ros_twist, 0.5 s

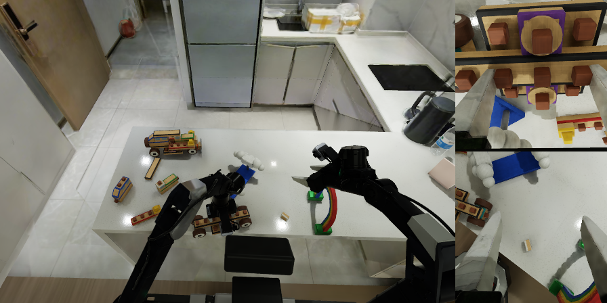R 385 -194 304, 62 45 -64, 59 -81 0, 70. L 321 83 82, 1 1 -100, -28 96 1, 77. Camera -76 50 957, 64 2 -77, 4 -100 1

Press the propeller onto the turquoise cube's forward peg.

right_twist: {linear: {x: 0.000, y: 0.000, z: 0.000}, angular: {x: 0.00, y: 0.00, z: 0.00}}
right_gripper: {position: 0.071}
left_twist: {linear: {x: 0.000, y: 0.000, z: 0.007}, angular: {x: 0.00, y: 0.00, z: 0.00}}
left_gripper: {position: 0.036}
